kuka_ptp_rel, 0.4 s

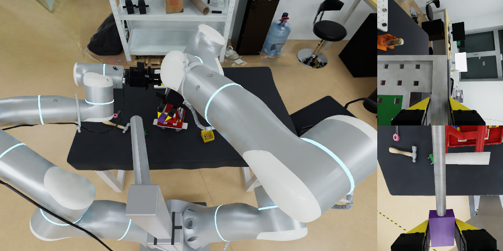R joints 101 -53 -63 109 46 16 25, 373 58 277, -24 47 -85, -13 -88 -46, 26. L joints 31 -30 -42 132 -45 76 37, 584 55 275, 17 -96 -24, -4 -25 97, 19. Camera -115 -42 965, 55 -1 -84, 1 -100 2

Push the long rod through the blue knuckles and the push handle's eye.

R: PTP_REL {A1 -2.14, A2 -2.79, A3 0.93, A4 -4.48, A5 -3.11, A6 -3.77, A7 2.82}
R: GRIP(0.0)
L: GRIP(0.0)
